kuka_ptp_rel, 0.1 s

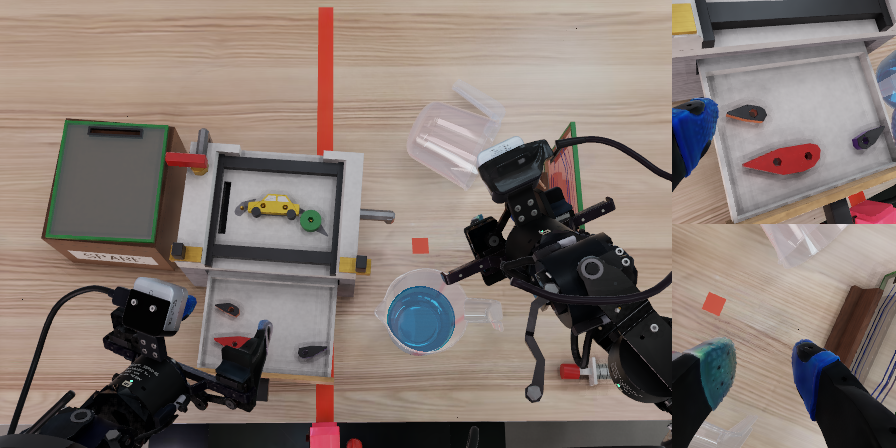R joints 0 56 -26 116 42 -14 -53, 277 -177 157, 53 14 -84, 39 -92 10, 28. L joints 22 -60 44 120 -56 18 -6, 182 93 140, 66 -48 -58, -35 -88 33, 85. Camera 44 -13 896, 29 0 -96, -1 -100 0

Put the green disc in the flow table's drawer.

R: PTP_REL {A1 4.13, A2 -2.46, A3 -2.89, A4 -1.01, A5 -0.88, A6 2.49, A7 -3.63}
R: GRIP(28.8)
L: GRIP(86.3)
